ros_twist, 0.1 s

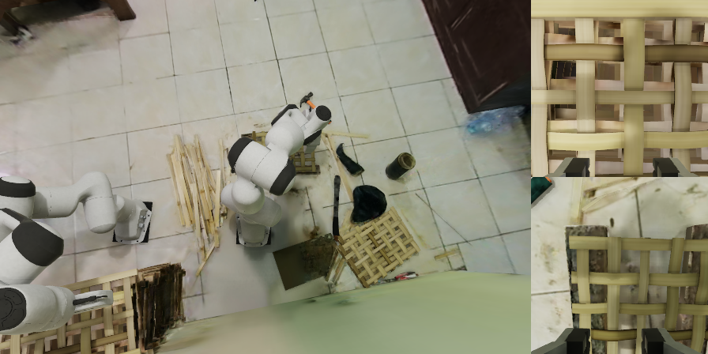R 372 -542 176, 8 15 -99, -99 -6 -9, 33. L -335 112 706, -14 11 -98, -24 96 14, 40. Camera -204 -366 1538, 26 0 -97, 2 -100 0

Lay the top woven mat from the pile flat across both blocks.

right_twist: {linear: {x: 0.003, y: 0.000, z: 0.000}, angular: {x: 0.00, y: 0.00, z: 0.00}}
right_gripper: {position: 0.034}
left_twist: {linear: {x: 0.000, y: 0.000, z: 0.000}, angular: {x: 0.00, y: 0.00, z: 0.00}}
left_gripper: {position: 0.042}
